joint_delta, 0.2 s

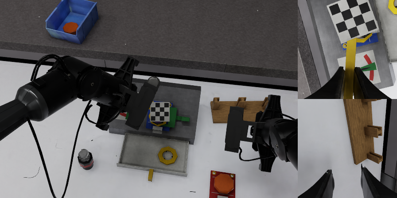R joints 12 100 -64 -15 24 -64, 429 -232 112, 57 1 -82, 82 1 57, 31. L joints -29 108 -86 -9 40 86, 426 63 166, 46 -31 -83, -79 29 -55, 10. Camera 18 -46 758, 57 10 -81, 18 -98 0

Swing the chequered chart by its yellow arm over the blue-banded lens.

R500500500500500500499 L500489525499419353497
